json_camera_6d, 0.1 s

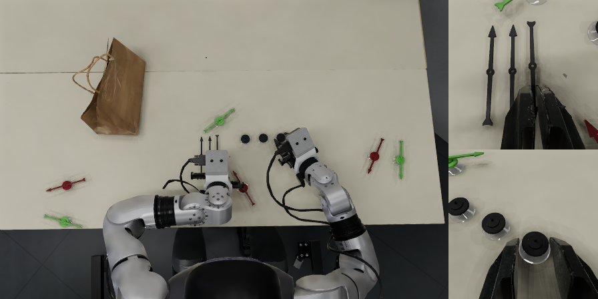R 143 -26 865, -43 -58 69, 86 -50 11, 24. L -16 34 851, -2 -50 87, 100 -1 2, 3. Camera 860, 0 -18 -98
{"right": {"position": [0.143, -0.026, 0.865], "rotation": [-0.285, -0.642, -0.712, 0.857, -0.503, 0.111], "gripper": 0.024}, "left": {"position": [-0.016, 0.034, 0.851], "rotation": [0.000, -0.866, -0.499, 1.000, -0.010, 0.017], "gripper": 0.003}}

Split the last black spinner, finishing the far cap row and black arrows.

{"right": {"position": [0.144, -0.026, 0.865], "rotation": [-0.286, -0.642, -0.711, 0.862, -0.496, 0.101], "gripper": 0.000}, "left": {"position": [-0.014, 0.037, 0.852], "rotation": [0.002, -0.867, -0.499, 1.000, -0.006, 0.015], "gripper": 0.000}}
